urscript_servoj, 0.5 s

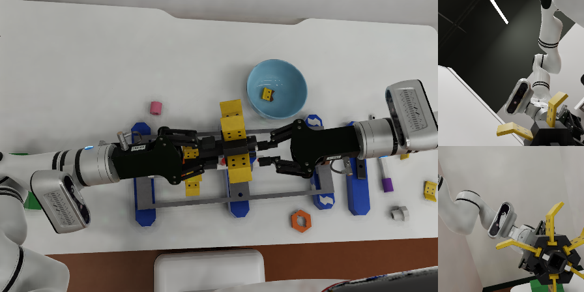R joints 43 71 30 84 -8 48 -103, 272 23 337, -7 96 -27, 98 2 -20, 20. L joints -28 -100 -68 -13 26 -120 180, 271 118 357, 7 -96 28, -65 -26 -71, 22. Camera 153 197 892, 23 -17 -96, -5 -98 17
servoj([0.7507, 1.2332, 0.5268, 1.4724, -0.1338, 0.8426, -1.8015]) # right
rq_move(168) # right
servoj([-0.4942, -1.7473, -1.1955, -0.2188, 0.4570, -2.0874, 3.1363]) # left
rq_move(157) # left

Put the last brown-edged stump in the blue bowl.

servoj([0.7928, 1.2739, 0.5191, 1.4986, -0.1382, 0.7629, -1.7775]) # right
rq_move(164) # right
rq_move(255) # left
